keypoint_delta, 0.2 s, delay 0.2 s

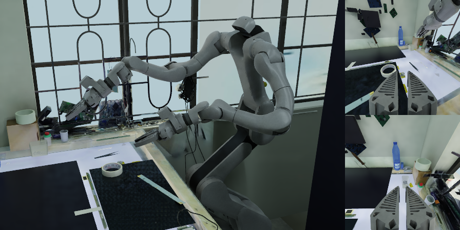R -499 626 1696, -76 59 -27, -34 0 94, 21. L -159 708 1573, -90 44 -3, -4 0 100, 32. Camera 814, 0 34 94, 100 0 0

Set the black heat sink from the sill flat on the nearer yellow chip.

done
